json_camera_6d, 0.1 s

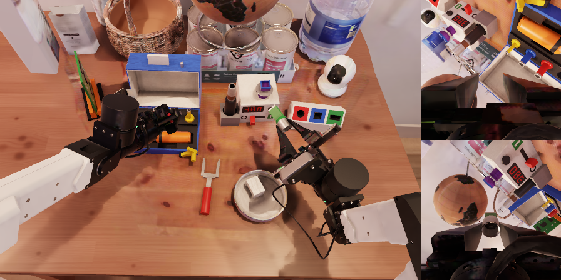R 162 -32 731, -46 -77 43, -66 63 42, 26. L -85 -51 750, 49 -35 80, -76 28 59, 34. Camera 778, 1 -49 -87
{"right": {"position": [0.162, -0.032, 0.731], "rotation": [0.595, 0.089, 0.799, -0.656, 0.627, 0.419], "gripper": 0.026}, "left": {"position": [-0.085, -0.051, 0.750], "rotation": [0.431, 0.894, 0.121, -0.755, 0.283, 0.591], "gripper": 0.034}}

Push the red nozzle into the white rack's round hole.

{"right": {"position": [0.210, -0.030, 0.744], "rotation": [0.463, 0.474, 0.749, -0.854, 0.464, 0.234], "gripper": 0.014}, "left": {"position": [-0.116, -0.047, 0.779], "rotation": [0.200, 0.902, 0.383, -0.956, 0.093, 0.279], "gripper": 0.033}}
